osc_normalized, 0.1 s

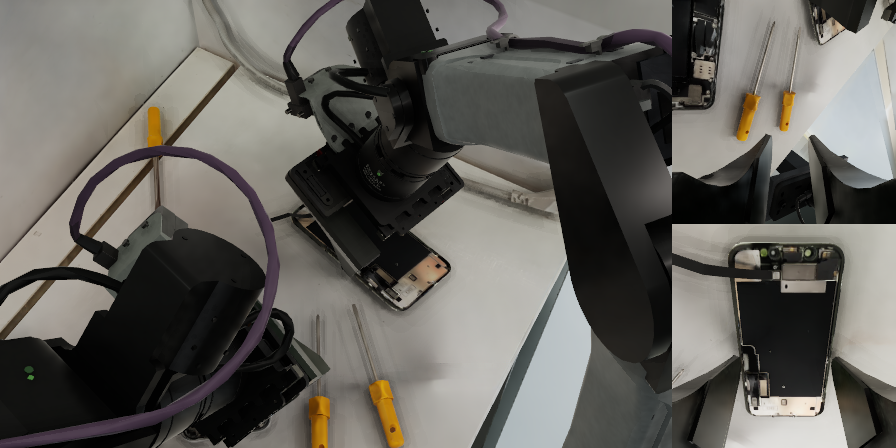R 320 -113 21, 28 27 -92, 57 -82 -6, 74. L 161 -20 99, 54 -44 -72, 21 -76 62, 29. Camera -119 -5 710, 55 -9 -83, -16 -99 0

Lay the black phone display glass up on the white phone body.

[-0.031, 0.022, 0.016, 0.051, 0.033, -0.091, -0.46, 0.047, 0.041, 0.112, -0.190, -0.019, 0.011, -0.59]
